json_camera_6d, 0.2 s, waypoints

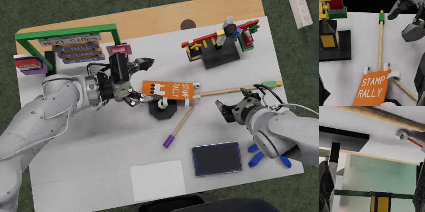R 203 -19 1125, -29 -35 89, -81 59 -4, 76. L -8 -66 1010, 97 -19 12, 21 96 -20, 82. Camera 1186, 0 -17 -99
{"right": {"position": [0.203, -0.019, 1.125], "rotation": [0.513, 0.728, 0.455, -0.807, 0.590, -0.035], "gripper": 0.076}, "left": {"position": [-0.008, -0.066, 1.010], "rotation": [0.079, -0.226, -0.971, 0.211, 0.956, -0.205], "gripper": 0.082}}

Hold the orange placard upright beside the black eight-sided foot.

{"right": {"position": [0.178, -0.005, 1.124], "rotation": [0.458, 0.769, 0.446, -0.848, 0.529, -0.041], "gripper": 0.076}, "left": {"position": [-0.008, -0.066, 1.010], "rotation": [0.079, -0.226, -0.971, 0.211, 0.956, -0.205], "gripper": 0.081}}
